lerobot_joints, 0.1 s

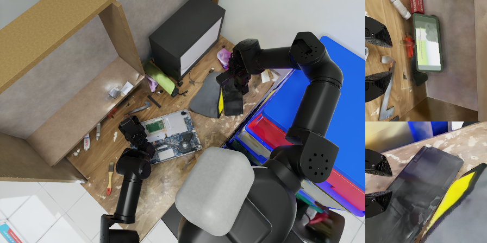R joints -110 -66 150 -88 -23 17 62, 308 -515 35, -31 -5 -95, 94 -13 -31, 25. L joints -30 24 -54 -96 61 23 54, 570 45 73, 84 -6 -54, -8 -100 -1, 44. Camera 152 40 1092, 22 -19 -96, -66 -75 0
{"right_j1.pos": -109.8, "right_j2.pos": -65.9, "right_j3.pos": 149.8, "right_j4.pos": -87.7, "right_j5.pos": -22.5, "right_j6.pos": 17.2, "right_j7.pos": 62.0, "right_grip.pos": 27, "left_j1.pos": -30.4, "left_j2.pos": 24.2, "left_j3.pos": -54.3, "left_j4.pos": -95.5, "left_j5.pos": 60.9, "left_j6.pos": 23.2, "left_j7.pos": 53.5, "left_grip.pos": 47}

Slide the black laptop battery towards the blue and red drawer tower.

{"right_j1.pos": -110.0, "right_j2.pos": -65.7, "right_j3.pos": 150.2, "right_j4.pos": -86.4, "right_j5.pos": -19.0, "right_j6.pos": 12.7, "right_j7.pos": 60.9, "right_grip.pos": 34, "left_j1.pos": -30.5, "left_j2.pos": 24.3, "left_j3.pos": -54.5, "left_j4.pos": -95.6, "left_j5.pos": 61.0, "left_j6.pos": 23.0, "left_j7.pos": 53.6, "left_grip.pos": 47}
